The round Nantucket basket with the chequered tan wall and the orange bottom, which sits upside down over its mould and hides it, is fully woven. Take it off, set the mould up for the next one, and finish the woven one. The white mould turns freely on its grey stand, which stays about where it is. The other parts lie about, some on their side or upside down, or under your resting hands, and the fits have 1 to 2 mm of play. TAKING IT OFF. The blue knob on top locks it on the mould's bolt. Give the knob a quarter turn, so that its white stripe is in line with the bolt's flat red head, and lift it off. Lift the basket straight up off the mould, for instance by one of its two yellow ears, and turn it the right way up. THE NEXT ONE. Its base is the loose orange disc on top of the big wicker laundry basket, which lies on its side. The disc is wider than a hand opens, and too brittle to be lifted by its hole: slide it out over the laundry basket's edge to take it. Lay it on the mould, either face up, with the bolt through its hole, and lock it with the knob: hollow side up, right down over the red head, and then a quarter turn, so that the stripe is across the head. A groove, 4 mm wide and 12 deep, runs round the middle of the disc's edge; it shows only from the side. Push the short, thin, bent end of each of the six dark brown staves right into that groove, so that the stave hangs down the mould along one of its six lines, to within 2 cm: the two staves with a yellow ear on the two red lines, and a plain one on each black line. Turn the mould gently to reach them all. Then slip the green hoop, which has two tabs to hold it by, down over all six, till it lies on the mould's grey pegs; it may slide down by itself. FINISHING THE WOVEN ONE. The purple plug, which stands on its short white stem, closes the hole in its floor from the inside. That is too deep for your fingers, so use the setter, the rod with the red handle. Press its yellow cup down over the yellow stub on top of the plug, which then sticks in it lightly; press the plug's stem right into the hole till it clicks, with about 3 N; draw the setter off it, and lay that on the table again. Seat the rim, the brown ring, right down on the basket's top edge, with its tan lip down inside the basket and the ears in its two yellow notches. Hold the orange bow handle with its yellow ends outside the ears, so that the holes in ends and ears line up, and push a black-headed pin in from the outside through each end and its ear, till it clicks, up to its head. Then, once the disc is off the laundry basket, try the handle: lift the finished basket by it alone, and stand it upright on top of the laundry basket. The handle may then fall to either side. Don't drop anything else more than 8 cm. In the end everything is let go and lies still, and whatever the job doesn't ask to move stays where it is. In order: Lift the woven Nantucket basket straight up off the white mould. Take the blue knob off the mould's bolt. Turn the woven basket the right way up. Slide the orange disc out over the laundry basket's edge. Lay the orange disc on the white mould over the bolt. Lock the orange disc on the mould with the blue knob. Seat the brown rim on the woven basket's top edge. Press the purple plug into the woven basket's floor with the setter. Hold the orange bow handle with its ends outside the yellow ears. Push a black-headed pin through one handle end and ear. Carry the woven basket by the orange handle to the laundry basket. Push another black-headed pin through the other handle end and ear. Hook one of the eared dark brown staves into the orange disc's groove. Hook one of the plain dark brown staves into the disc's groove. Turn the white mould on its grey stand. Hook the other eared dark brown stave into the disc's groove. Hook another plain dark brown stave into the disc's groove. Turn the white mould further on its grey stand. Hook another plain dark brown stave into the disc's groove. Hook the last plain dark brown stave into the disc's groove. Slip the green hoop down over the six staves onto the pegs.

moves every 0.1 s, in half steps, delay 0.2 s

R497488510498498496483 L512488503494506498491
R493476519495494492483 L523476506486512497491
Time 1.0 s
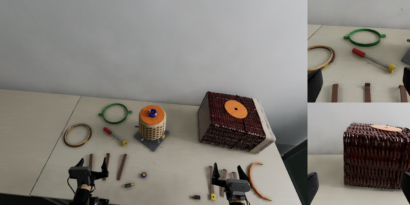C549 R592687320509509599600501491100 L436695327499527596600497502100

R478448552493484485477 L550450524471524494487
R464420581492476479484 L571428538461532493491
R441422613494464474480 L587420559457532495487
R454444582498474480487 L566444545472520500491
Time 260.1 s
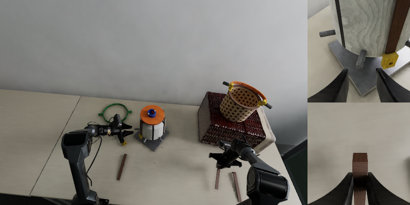C549 R596726335487599496596512473015 L474718384585543529532499405033

R336448537548468528490
R334454527554466528490
R333454523558466527490
R337456523568470521490
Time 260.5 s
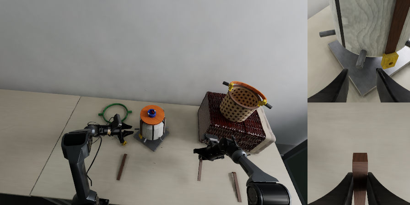C549 R569716342471594517595530496015 L474718384585543529532499405033

R346454526574476516490
R372456532577486504490
R395454540578498496490
R416450549577512486490
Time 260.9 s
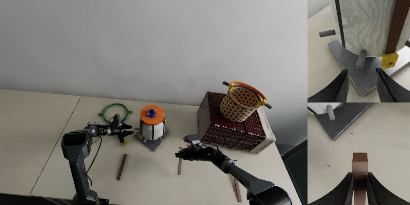C549 R541710345456579542589535528015 L474718384585543529532499405033

R430452554573524480490
R432446552565538479490
R424432550561548483490
R421434536551546490490
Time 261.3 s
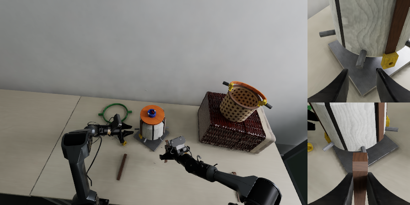C549 R524703352462557573592515537015 L474718384585543529532499405033

R428446524540544497490
R454468524524532500490
R478482530514522499490
R498492528506512500490
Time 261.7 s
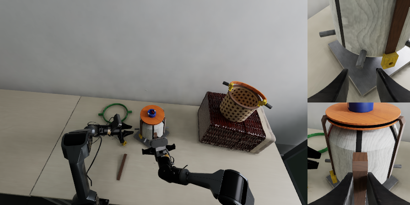C549 R508693358482534592598502518015 L474718384585543529532499405033

R504498526502506498490
R509500517
R509500513
R507500507
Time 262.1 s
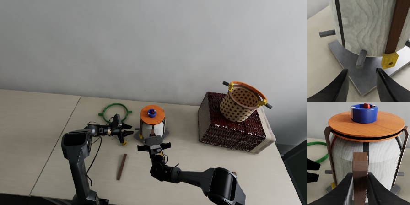C549 R506692362488530594599501513015 L474718384585543529532499405033

R506500506
R506500506
R506500506
R504500506
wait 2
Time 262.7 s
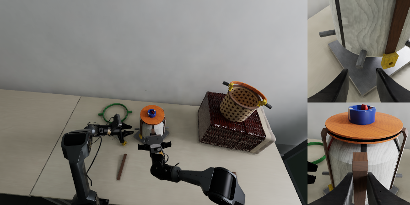C549 R506692363489530595599500512015 L474718384585543529532499405033

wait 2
R500500502
R498500504
R499498510
R499498514
R499498510
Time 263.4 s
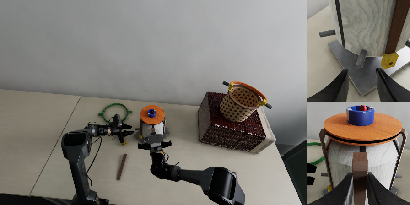C549 R507692364489530595599500511015 L474718384585543529532499405033

R499498512
R497498514
R499498510
R499498508
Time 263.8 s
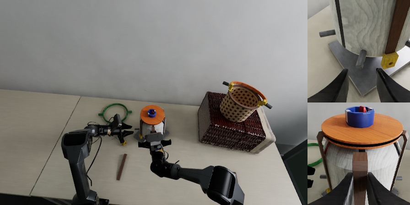C549 R507691366489531595599501511015 L474718384585543529532499405033

R496496506
R496496504
R496496502
hold
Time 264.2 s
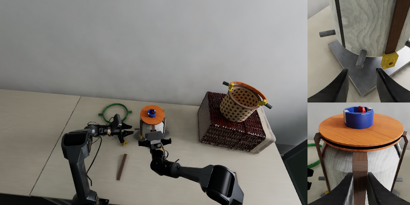C549 R507692367490531594599501511015 L474718384585543529532499405033

hold
hold
R498496500
R500496500
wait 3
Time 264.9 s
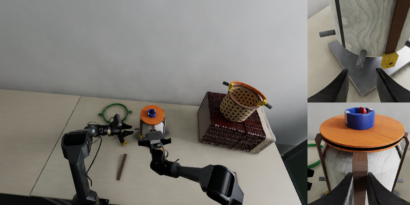C549 R506691367489531594599501511015 L474718384585543529532499405033

hold
R500500500
R500500502
R500498506
R499498508
R499498512
R497498514
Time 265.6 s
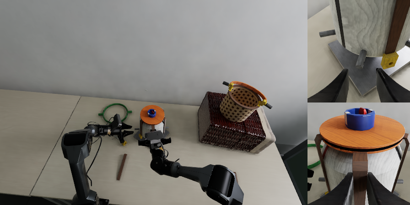C549 R507691368489531594599500511015 L474718384585543529532499405033

R497500516
R495500516
R497500514
R499500514
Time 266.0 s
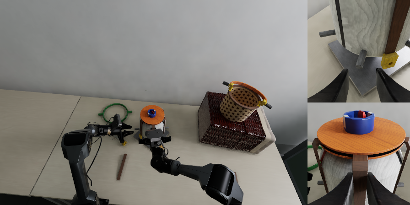C549 R506691370489531594599501512015 L474718384585543529532499405033

R500500500500500500490
R500500500
hold
hold
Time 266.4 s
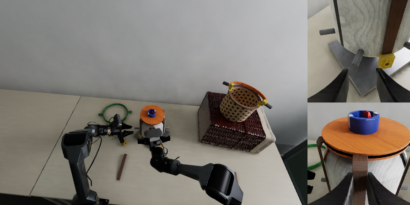C549 R505691370487532594599500513015 L474718384585543529532499405033

R502500504
R502500504
R503500508
R503500512
R501500514
R503500514
R505500514
R507500513
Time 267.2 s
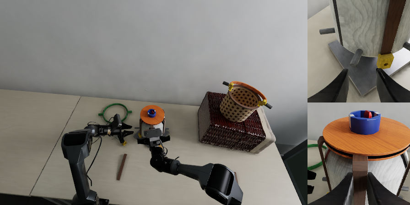C549 R505691370487532594599501514015 L474718384585543529532499405033

R507500511
R507500511
R507500509
R507500509
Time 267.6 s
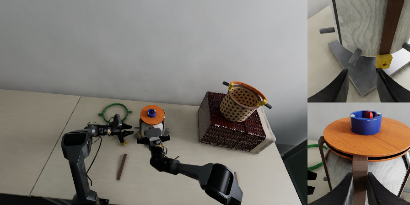C549 R504691370486532594599501514015 L474718384585543529532499405033

R507500507
R507500507
R504500506500502500514 L499500510
R502500502500502500514 L500500522500502498500
R501500492500502500511 L500500520
R498502478 L499502512
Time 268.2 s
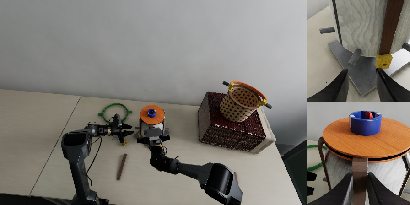C549 R505691371487532594599501514022 L474718384585543529532500405033

R499502458 L500504504
R495506438498496500500 L500506504
R517512440492488499500 L500506504
R543512454486482501500 L500504504
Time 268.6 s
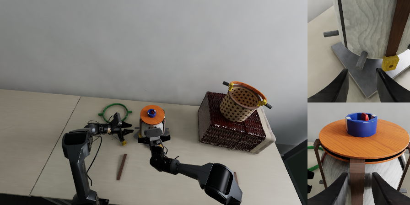C549 R506691370489530595599499512028 L474717386586543529532501405033

R582526473476472500500
R607538483470462496500
R622556474459460495505
R625566458455462492505
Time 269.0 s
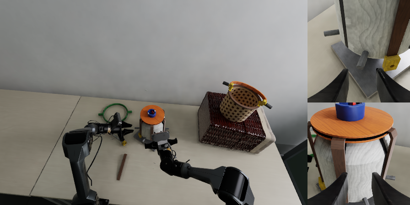C549 R516693365481538590598499522028 L474718386586543528532500405033

R624570444449470492500
R623574436445478490500
R625570434445488488500
R627568434443494486500
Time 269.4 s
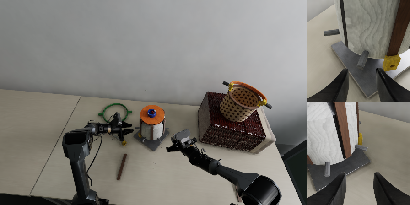C549 R540703362469560574593502537032 L474718386586543528532500405033

R631562435443502485500
R635558435442508483500
R636546439445514484500
R636538441445520486500
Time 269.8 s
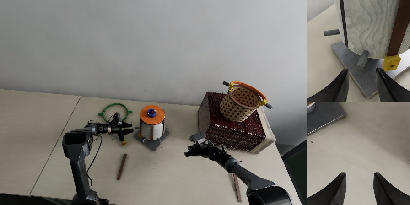C549 R564714354475582551593506536032 L474718386586543528532500405033

R635536435443524486500
R635536429443526488500
R632530421443528490500
R630526417443530492500
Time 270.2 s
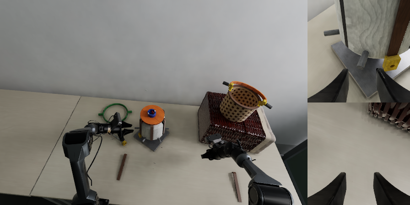C549 R589720346489596527597505523032 L474718386586543528532500405033

R619522412443530494500
R609518411446530496500
R576512424456522500500
R549506440466516501500
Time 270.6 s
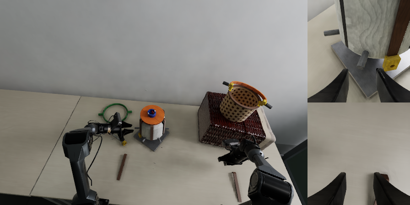C549 R614724334497600499600503504032 L474718386586543528532500405033

R517502465480510502500
R499500482490504503500
R487500493494502504500
R486500495
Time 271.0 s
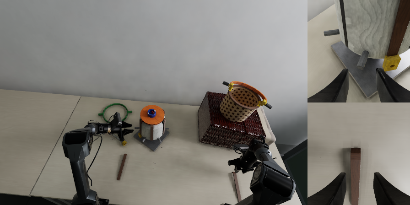C549 R624725326498599484600501495032 L474718386586543528532500405033

R484500495
R484500495
R484500497
R488500499
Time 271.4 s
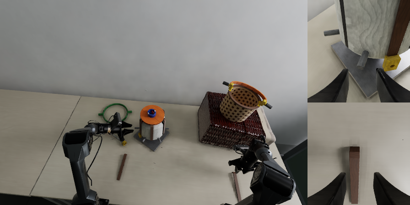C549 R624725326498598482600501494032 L474718386586543528532500405033

R490500501
R492500501
R494500500
hold
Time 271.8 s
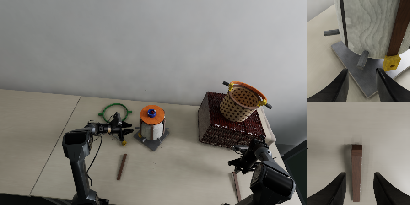C549 R624725325497598481600502494032 L474718386586543528532500405033

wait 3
L506504502500498500500
L514506503
L527514506500494500500
L537520507500490500500
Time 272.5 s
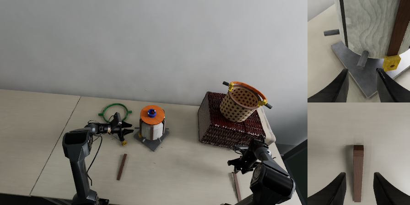C549 R623725325497598481600502494032 L474718386586543528532499405033

L537524505500490502495
L530524500500492502495
L519518486500492502488
L512514475500490502490
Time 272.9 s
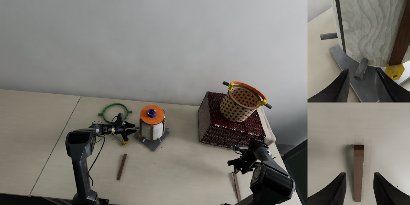C549 R623725325497598481600502494032 L479720387585542531535499406030

L515510461500488498494
L520504450504486496500
L526500448505478492500
L532498449507470491500
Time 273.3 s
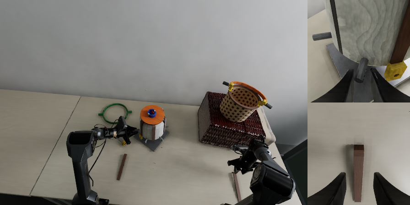C549 R623725325497598481600502494032 L481722383583541536541498409019

L531498455507460491500
L529496462507454493500
L526494468508452497500
L524494470506452500500
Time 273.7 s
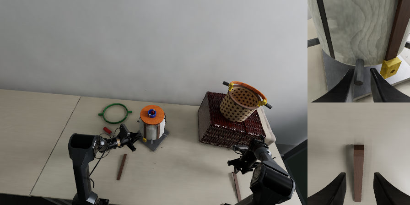C549 R623725325497598481600502494032 L486723375577537552557497418019

L522494474506452500500
L522494476504454502500
L522494478504454502500
L522494480502456502500
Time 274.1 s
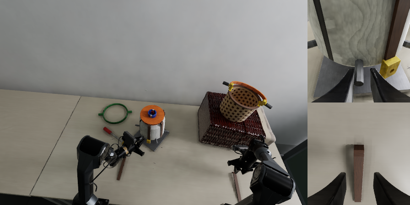C549 R623725325497598481600502494032 L491723370561536571576498436019

L523492482502454502500
L525492484502454502500
L529494488500452500500
L531496489498450500500
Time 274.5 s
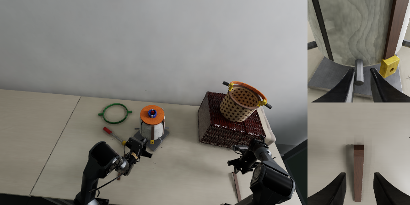C549 R623725325497598481600502494032 L496722367541535584590500457019

L535502487494452502500
L541506487492454503500
L547508490494464502500
L554508492494472502500
